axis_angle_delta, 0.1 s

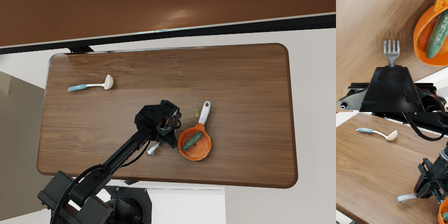R 207 -106 40, -33 28 -90, -70 -71 3, 10. Camera 147 -254 711, 19 19 -96, 2 -98 -19

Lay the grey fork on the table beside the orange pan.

position: -0.5 1.5 -0.6; rotation: -0.18 -0.84 0.51 1.7; gripper: 0.0
